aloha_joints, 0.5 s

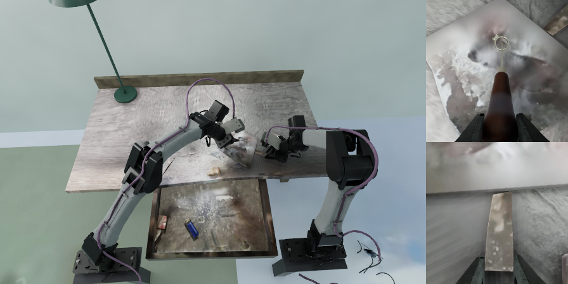R joints 0 113 63 -24 -29 -61, 386 -267 17, 24 48 -84, 90 -43 2, 20. L joints -42 147 132 -42 14 23, 433 -99 74, 23 -53 -82, -93 -36 -3, 21. Camera -135 1 884, 57 -3 -82, -5 -100 0
[-0.741, 2.566, 2.307, -0.739, 0.245, 0.399, 0.24, 0.001, 1.967, 1.091, -0.413, -0.506, -1.061, 0.22]

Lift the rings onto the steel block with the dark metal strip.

[-0.739, 2.568, 2.300, -0.717, 0.251, 0.397, 0.00, 0.009, 1.962, 1.092, -0.411, -0.493, -1.059, 0.00]
